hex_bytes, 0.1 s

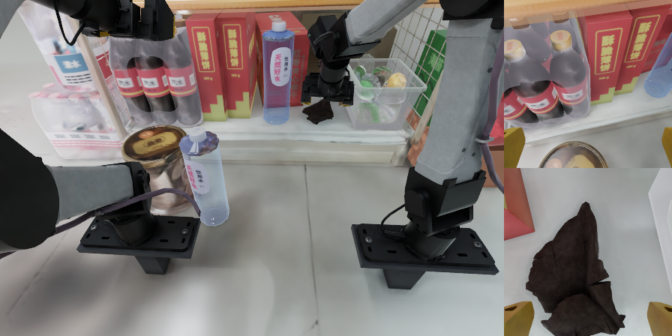R 192 351 666, 12 82 56, 98 0 -20, 76. L -203 114 516, 24 50 83, 96 0 -28, 93. Camera 410, -2 67 75, 100 4 0

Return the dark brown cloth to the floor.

7F57F17DE80E8127DC2EB80080080080080080000A
